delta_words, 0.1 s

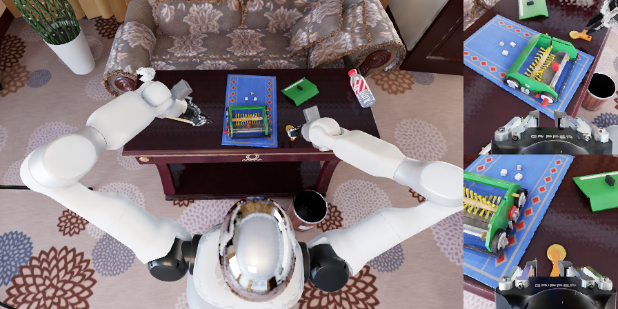R 266 994 633, -17 82 55, 94 -3 34, 33. L -86 882 607, 51 82 28, 48 0 -88, 23. Camera 1054, 0 89 46, 100 -1 0

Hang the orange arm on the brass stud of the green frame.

R right 3 down 1 near 9 tipnear 1 cw 8 close 2 L right 0 tipaway 0 open 1
